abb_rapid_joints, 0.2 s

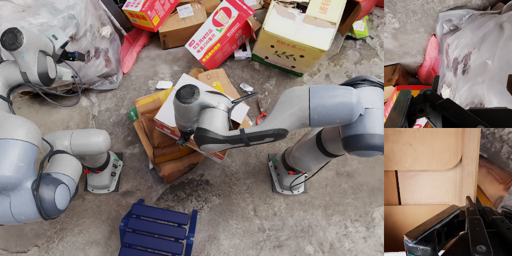R joints 45 -10 38 -123 8 116 18, 34 37 305, -3 1 -100, -88 47 3, 4. L joints 4 -62 7 -158 2 126 9, 352 530 407, 49 0 -87, 1 100 1, 87. Camera -302 19 1228, 38 0 -92, 1 -100 0
T_ROB_R: MoveAbsJ [45.3,-9.7,38.1,-122.8,8.3,116.0,17.6], vmax, fine, tool0;
T_ROB_R: g_MoveTo 3.9;
T_ROB_L: MoveAbsJ [3.9,-62.3,6.6,-158.0,1.8,125.6,8.8], vmax, fine, tool0;
T_ROB_L: g_MoveTo 87.3;

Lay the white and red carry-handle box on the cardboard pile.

T_ROB_R: MoveAbsJ [45.1,1.7,38.8,-121.0,0.3,117.8,18.8], vmax, fine, tool0;
T_ROB_R: g_MoveTo 0.0;
T_ROB_L: g_MoveTo 88.0;
